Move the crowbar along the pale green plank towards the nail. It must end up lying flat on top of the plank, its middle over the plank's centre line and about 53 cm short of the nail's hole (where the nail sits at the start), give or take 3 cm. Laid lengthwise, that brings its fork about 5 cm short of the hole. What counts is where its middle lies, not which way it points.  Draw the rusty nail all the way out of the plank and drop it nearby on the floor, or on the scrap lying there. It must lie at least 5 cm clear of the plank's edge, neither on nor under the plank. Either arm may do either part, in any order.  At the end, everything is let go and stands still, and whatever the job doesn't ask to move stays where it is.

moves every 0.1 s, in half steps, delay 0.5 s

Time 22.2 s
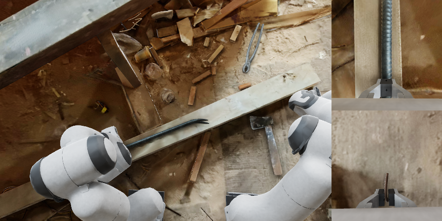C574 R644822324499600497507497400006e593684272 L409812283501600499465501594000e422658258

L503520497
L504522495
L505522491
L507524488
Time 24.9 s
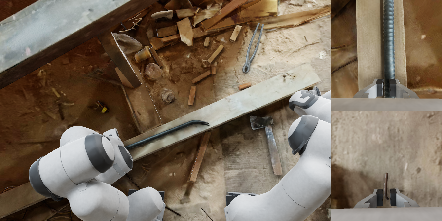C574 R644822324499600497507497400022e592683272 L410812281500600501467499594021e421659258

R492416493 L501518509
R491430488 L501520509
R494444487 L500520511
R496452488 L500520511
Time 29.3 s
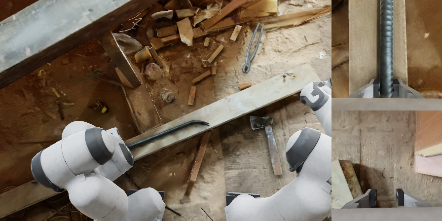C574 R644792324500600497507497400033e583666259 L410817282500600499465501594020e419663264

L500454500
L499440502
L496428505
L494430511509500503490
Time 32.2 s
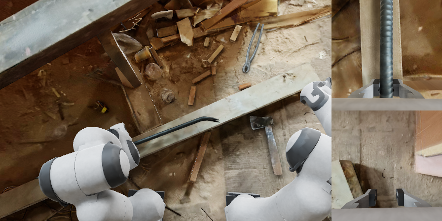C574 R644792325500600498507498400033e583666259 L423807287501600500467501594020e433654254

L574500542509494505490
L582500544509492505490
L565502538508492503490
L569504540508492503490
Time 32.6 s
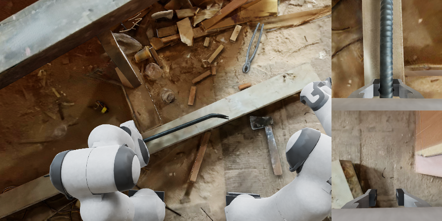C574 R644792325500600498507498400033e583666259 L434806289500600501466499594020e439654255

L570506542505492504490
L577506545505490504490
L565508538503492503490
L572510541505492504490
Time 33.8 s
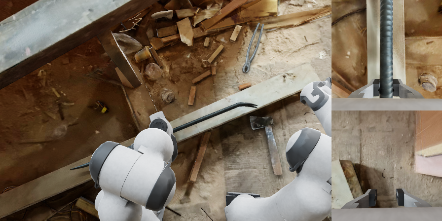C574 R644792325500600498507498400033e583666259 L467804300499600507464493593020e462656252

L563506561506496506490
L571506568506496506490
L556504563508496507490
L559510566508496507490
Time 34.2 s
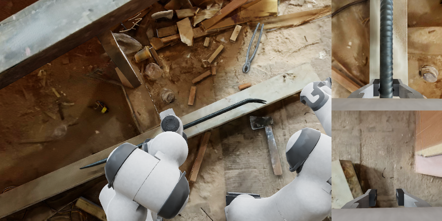C574 R644792325500600498507498400033e583666259 L479804303499600507463493592020e471657249

L555516565508498507490
L553520564508498507490
L547520564508498507490
L536518558508498507490
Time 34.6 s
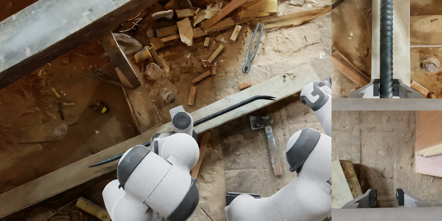C574 R644792325500600498507498400033e583666259 L489804306499600507462493592020e477659247

L523518549508498507490
L510520542508498507490
L503524537506498506490
L500526534506498506490
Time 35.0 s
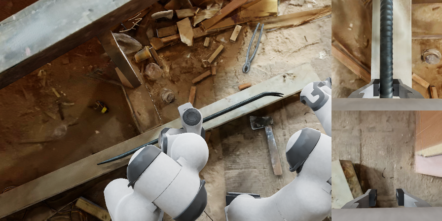C574 R644792325500600498507498400033e583666259 L499805310499600507461493592020e482662247

L500528534506498506490
L498528535507498505490
L497528537509496503490
L497526537509496503490
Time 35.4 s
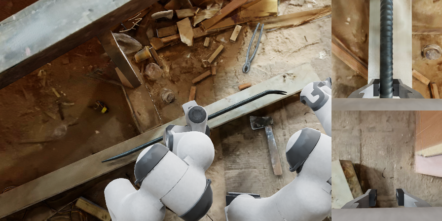C574 R644792325500600498507498400033e583666259 L502807313499600508461492592020e486665248

L496522539509496503490
L496516539511498504490
L497510537512498502490
L496508535512498502490
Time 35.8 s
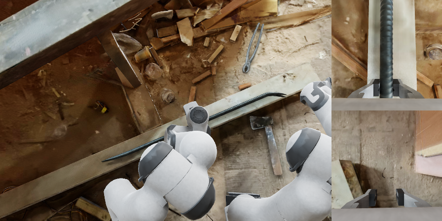C574 R644792325500600498507498400033e583666259 L503811312497600506462493592020e488667249

L496506535510498502490
L494506534509498503490
L494506530508498503490
L494504523506498502490
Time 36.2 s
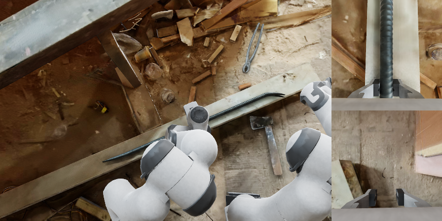C574 R644792325500600498507498400033e583666259 L503813312497600506462494592020e489669251

L493504512
L496500505
hold
hold
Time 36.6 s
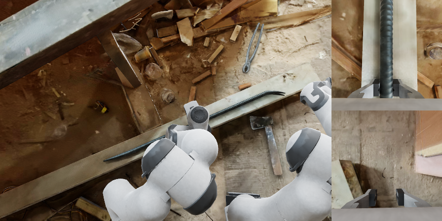C574 R644792325500600498507498400033e583666259 L503813315497600508461491592020e489670252

hold
hold
L501498498500502500526
L501498498500502500526
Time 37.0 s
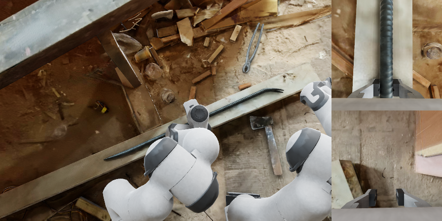C574 R644792325500600498507498400033e583666259 L503814317496599510460489591020e490671252

L499484491497502501519
L491484478494502506500
L484462467491500507500
L483436464488500509500
L482414462488500509500
L482400462488498509500
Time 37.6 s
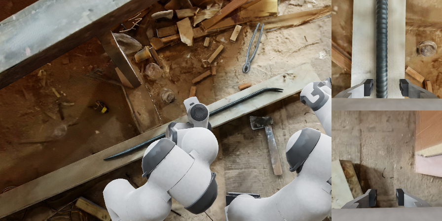C574 R644792325500600498507498400033e583666259 L504810320499599514460487591047e489669251

L480436461489498507500
L480478461489496507500
L479512465490496509500
L477528470491498512500
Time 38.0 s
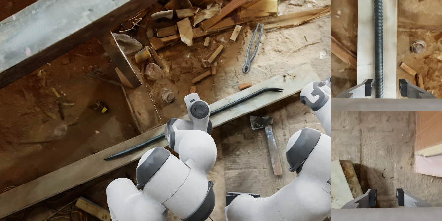C574 R644792325500600498507498400033e583666259 L505799322499599516461485591043e486664245

L480532478493498514500
L483530481495498513500
L487526489496498511500
L491520497499498508500
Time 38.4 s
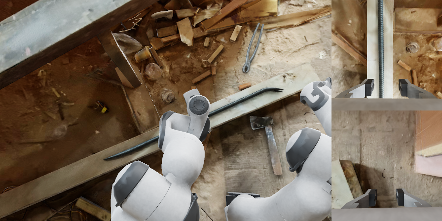C574 R644792325500600498507498400033e583666259 L505785320502599514461488591043e476655237

L495514502500500506500
L499508504
L503504503
L507500505
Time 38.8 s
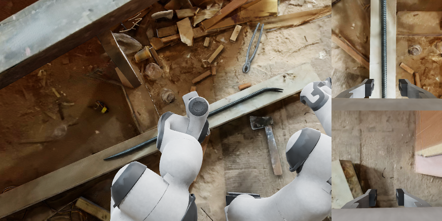C574 R644792325500600498507498400033e583666259 L503787317499599511461490592043e475655237

L507498505
L504496506
L502498505
hold
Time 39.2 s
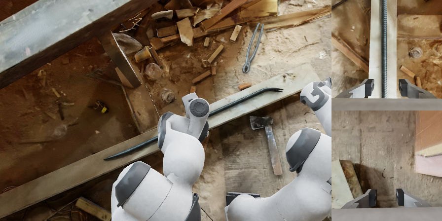C574 R644792325500600498507498400033e583666259 L502789316496599510461489591043e477656237

hold
hold
hold
hold
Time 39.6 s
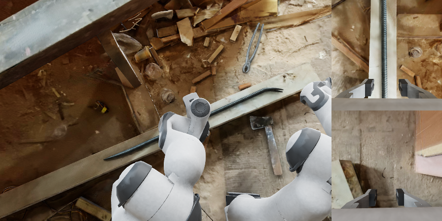C574 R644792325500600498507498400033e583666259 L503789317496599511461489592043e478656237

hold
hold
hold
hold
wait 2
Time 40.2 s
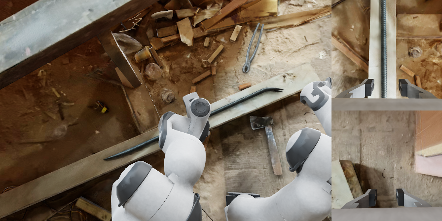C574 R644792325500600498507498400033e583666259 L503789317496599511461488591043e478656237

hold
hold
hold
hold
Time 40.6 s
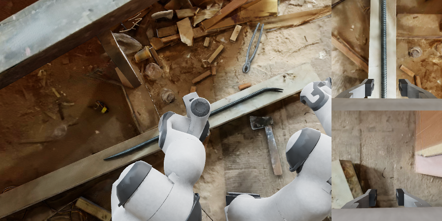C574 R644792325500600498507498400033e583666259 L503789317496599511461489591043e478656237

done
